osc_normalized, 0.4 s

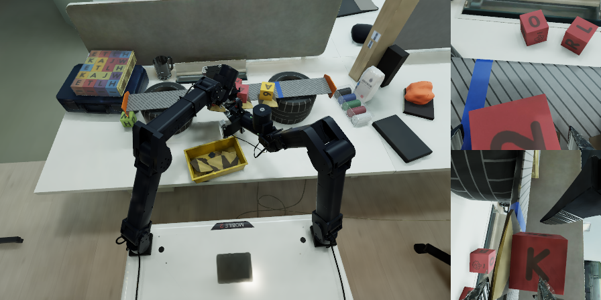R 445 -2 159, 70 70 -13, 9 9 99, 32. L 499 34 183, 72 10 -68, 13 -99 -1, 76. Camera -197 9 858, 55 0 -84, -4 -100 -3

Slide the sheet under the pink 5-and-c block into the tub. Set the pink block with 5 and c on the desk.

[-0.006, -0.004, 0.013, 0.000, -0.008, -0.007, 0.27, 0.000, 0.000, 0.000, 0.002, 0.004, 0.005, -0.74]
